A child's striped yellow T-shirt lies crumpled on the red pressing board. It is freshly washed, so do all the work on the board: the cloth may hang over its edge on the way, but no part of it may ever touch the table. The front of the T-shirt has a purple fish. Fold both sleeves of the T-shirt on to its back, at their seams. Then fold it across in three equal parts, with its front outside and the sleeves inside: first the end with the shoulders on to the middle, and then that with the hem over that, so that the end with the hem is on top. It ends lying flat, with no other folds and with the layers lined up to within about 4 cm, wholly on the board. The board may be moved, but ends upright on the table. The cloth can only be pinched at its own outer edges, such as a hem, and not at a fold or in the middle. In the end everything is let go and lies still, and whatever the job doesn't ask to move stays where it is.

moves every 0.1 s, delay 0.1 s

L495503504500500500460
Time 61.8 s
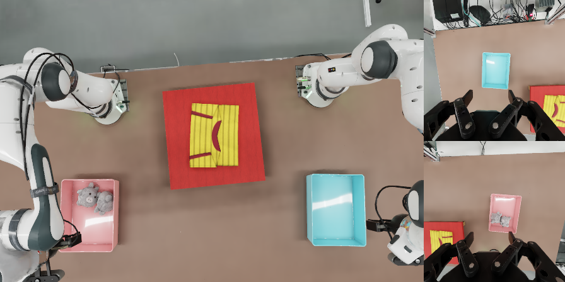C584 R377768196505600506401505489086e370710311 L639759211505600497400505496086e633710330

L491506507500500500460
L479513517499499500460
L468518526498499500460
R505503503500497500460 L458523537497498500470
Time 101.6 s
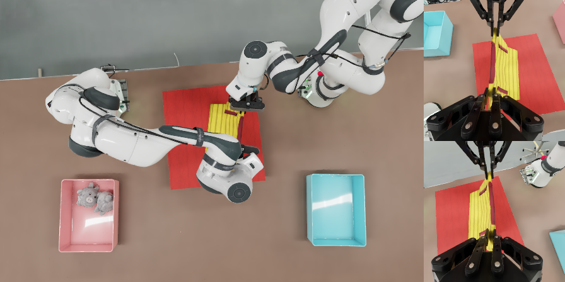C584 R524814268504593536599501485012e410729287 L530813313496594465400499508011e636718386

R487453502499503501490 L499455500502505499490
R484443503499504501490 L499445501502506498490
R482438503499505502490 L499438503502507498490
R482436504499506502490 L500435504501507498490
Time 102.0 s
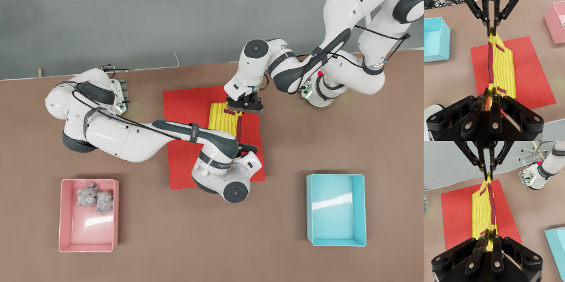C584 R521800267505594534599500483012e406725292 L526799311494595468401499514011e637718385

R482437505499509502490 L503435504501510498490
R482439506499512502490 L506436502500512498490
R481440508499516502490 L511437500500515498490
R479441510499519502490 L514438498500517497490
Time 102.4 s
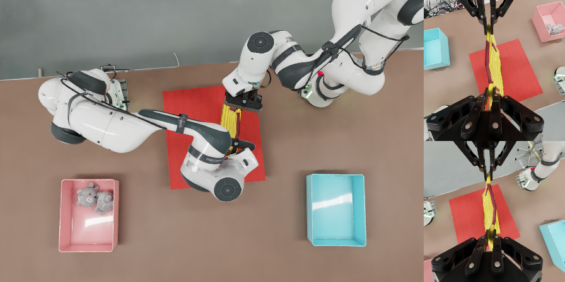C584 R515781268508595531597501475012e400719298 L524781311490595472404498527011e639717383

R477442512499522502490 L517439497499520497490
R475442512499524502490 L519440497499522497490
R473446515499526503490 L519443499499523497490
R471450517499527503490 L518446500499524497490
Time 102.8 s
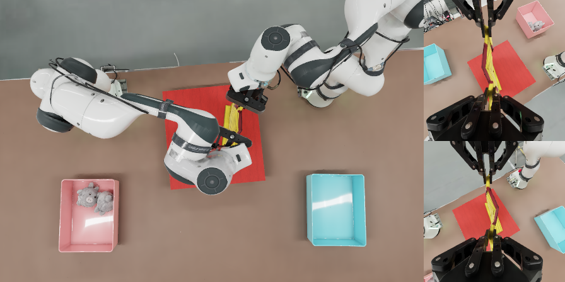C584 R511765271513595528591500457012e395715305 L526765309485596476411497545011e642716380

R470459524499527503490 L515454506499524497490
R470467530499527502490 L512461510499523497490
R469477539499527502490 L507472518499523497490
R468485546499527502490 L503479523500523497490
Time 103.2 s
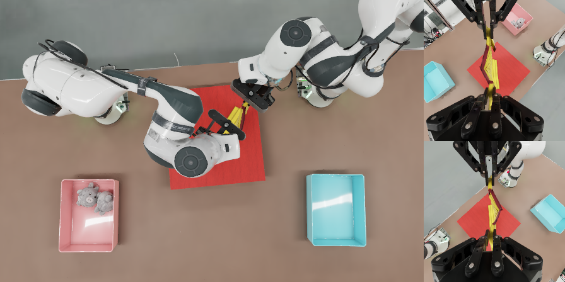C584 R504750279519595524577501437012e387711317 L529751309480596479425498566011e645715378

R467490550499527502490 L501485528500524497490
R468493551499528501490 L499488530501524498490
R469494551498528500490 L498489531502524498490
R471494551498529500490 L497489531502524498490
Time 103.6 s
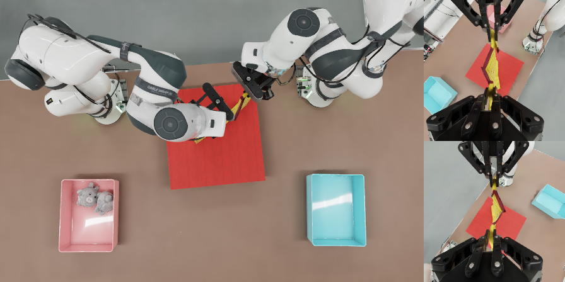C584 R496745295521596520560503420012e378710335 L528745316476595482444501583011e648715376

R472493551498528500490 L497489532503523498490
R473493551498527499490 L496489532503523498490
R474494551499525499490 L495490534503521498490
R475495551499522499490 L494491535503519498490
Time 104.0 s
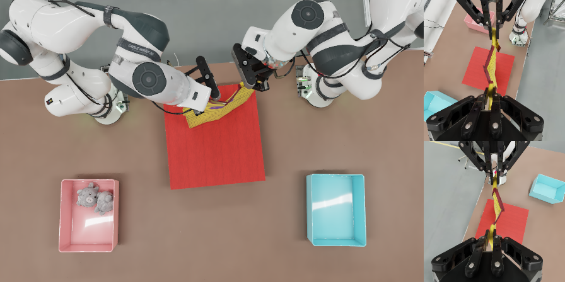C584 R488742312525596513538502408012e368713352 L526742323473596488465502594011e650715373

R476497550499518500490 L492493538503515498490
R477498549500515500490 L491494541502512498490
R479499547500512500490 L489496543502509498490
R480499546500510500490 L488497545502507498490
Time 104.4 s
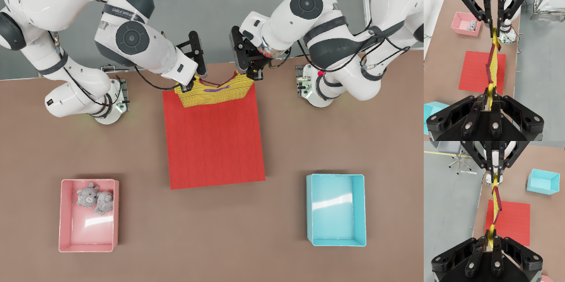C584 R482740327528596508523501403012e360719364 L523739333471596493480501598011e650714371

R481499545500509501490 L488497546502506498490
R481499545501508501490 L488497545502504498490
R483500540501507500490 L489497541502503498490
R485500536501507500490 L491497537502502498490
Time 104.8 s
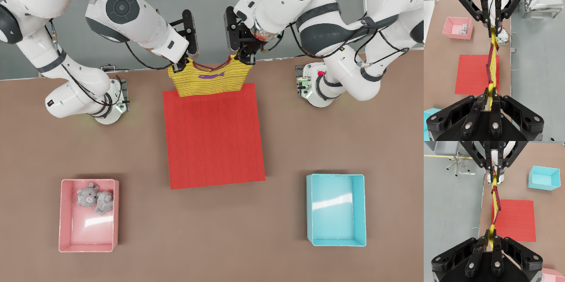C584 R476739341528596506517501401012e355724370 L518739345471595495488502599011e649713370

R488500526500506500490 L494498529503501498490
R491501519500505500490 L497499523503500498490
R494501511501504500490 L500500516503499497490
R496502506501504501490 L502500512503498497490
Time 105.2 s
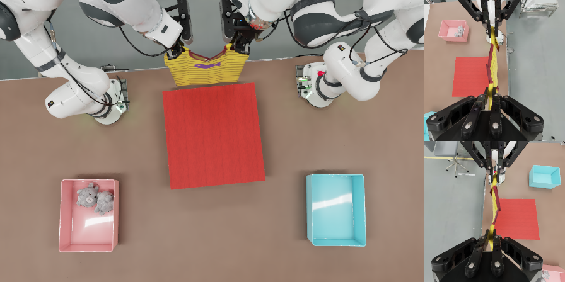C584 R473738349529596504514500401012e352727373 L515738351470595496491502600011e647713370

R497502503501504501490 L503500510502498498490
R498502502501503501490 L503500509502498498490
R498501502501503501490 L504500508502498498490
R498501502501503501490 L504501508502498498490
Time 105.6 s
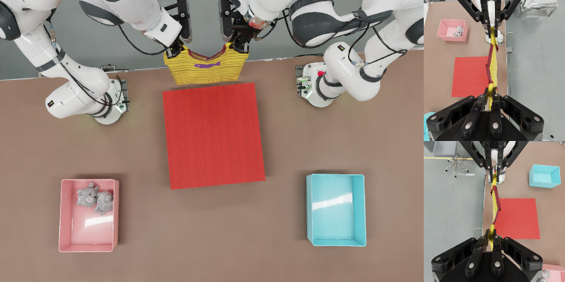C584 R473738350528596504513501401012e351727373 L515738352471596496492501600011e646713369

R498501502 L503501507502498498490
L502500504
hold
hold
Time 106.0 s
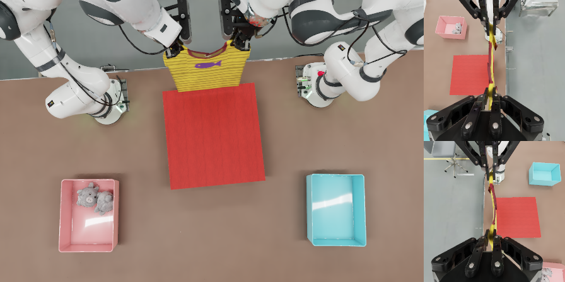C584 R473739350528596504511501401012e351727373 L516738354473596497490500599011e646712369

hold
hold
hold
hold
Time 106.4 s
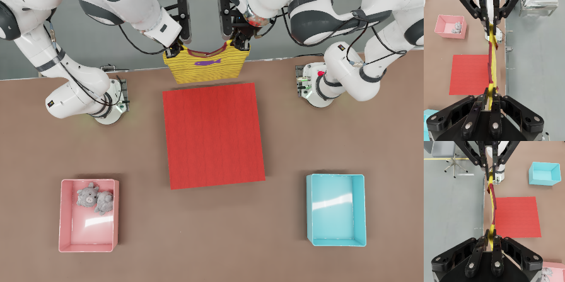C584 R472739350528596504511501401012e351727373 L515738354473596498490499599011e646712368

hold
hold
hold
hold
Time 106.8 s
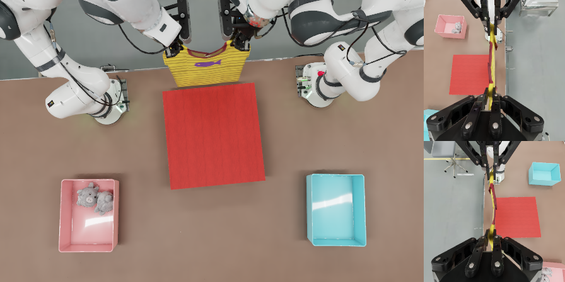C584 R472739350528596504511501401012e351727374 L515738354473596498490499599011e646712368

hold
hold
hold
hold
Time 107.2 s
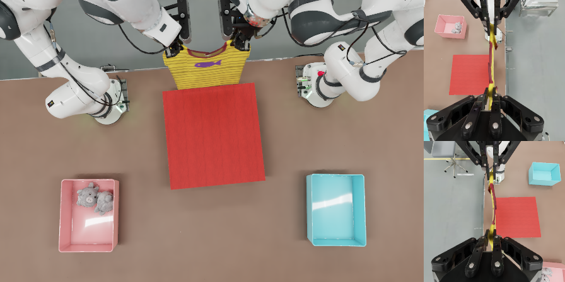C584 R472739350528596504511501401012e351727374 L516738354473596498490499599011e646712368

hold
hold
hold
hold
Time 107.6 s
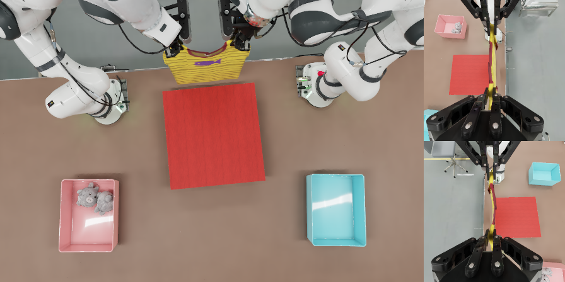C584 R472739350528596504511501401012e351727374 L516738354473596498490499599011e646712368

hold
hold
hold
hold
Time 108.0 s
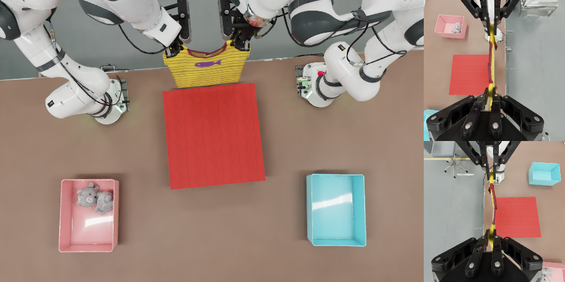C584 R472739350528596504511501401012e351727374 L516738354473596498490499599011e646712368

hold
hold
hold
hold
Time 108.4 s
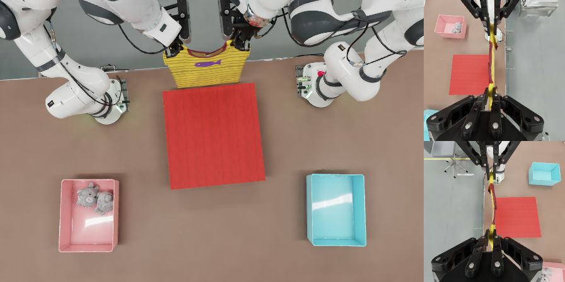C584 R472739350528596504511501401012e351727374 L516738354473596498490499599011e646712368

hold
hold
hold
hold
